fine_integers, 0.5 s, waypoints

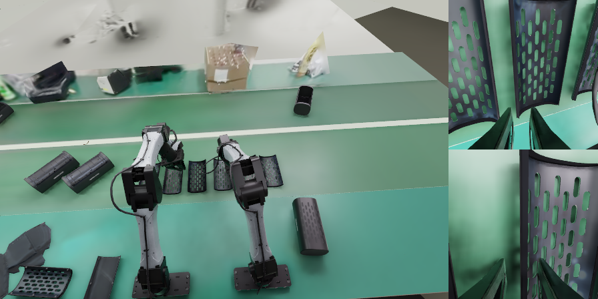R 465 -156 22, 20 -36 -91, 0 -93 37, 31. L 448 124 101, -3 -34 -94, 0 -94 34, 18. Camera -119 -62 896, 64 -2 -77, -6 -100 -3
46500,-15560,2207,27548,510,2779,3122,44818,12392,10075,27956,-28,-370,1757

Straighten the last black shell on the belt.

46431,-15541,2201,27584,410,2932,3160,44655,12195,10807,27789,-92,-209,1801
